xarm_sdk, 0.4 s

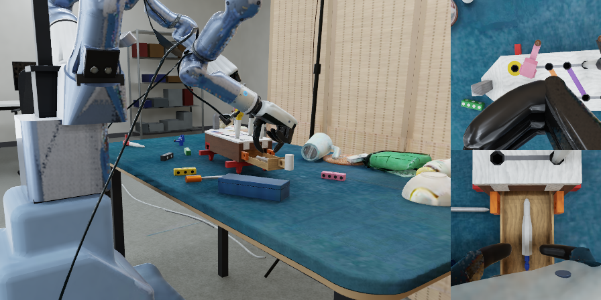R 415 -178 79, 5 37 -93, 99 -14 0, 33, tips -7 94 118, -23 118 144, -25 79 89, -39 79 74, -58 82 68. L 450 76 198, 20 9 -98, -19 -97 -13, 33, tips 4 94 123, 24 121 145, 24 77 86, 39 75 74, 56 75 66. Camera -234 -966 266, 54 82 -18, 84 -55 0
right.set_servo_cartesian([414.6, -177.7, 78.7, -179.9, -21.7, 81.9])
right.set_gripper_position(273)
right.move_thumb(-6.9, 94.0, 118.3)
right.move_index(-22.6, 118.4, 144.2)
right.move_middle(-24.7, 79.0, 88.5)
right.move_ring(-39.0, 79.1, 73.7)
right.move_little(-57.6, 82.2, 68.1)
left.set_servo_cartesian([449.8, 75.5, 197.8, -172.5, -10.3, -12.4])
left.set_gripper_position(280)
left.move_thumb(3.8, 93.8, 123.2)
left.move_index(23.9, 121.1, 144.6)
left.move_middle(24.2, 77.4, 86.4)
left.move_ring(39.5, 74.9, 74.3)
left.move_little(56.2, 75.2, 65.8)

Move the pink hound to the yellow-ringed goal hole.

right.set_servo_cartesian([414.5, -177.7, 78.8, -179.9, -21.8, 82.0])
right.set_gripper_position(250)
left.set_servo_cartesian([459.1, 71.1, 187.5, -171.4, -10.5, -14.2])
left.set_gripper_position(338)
left.move_thumb(3.8, 93.9, 123.2)
left.move_index(23.9, 121.0, 144.6)
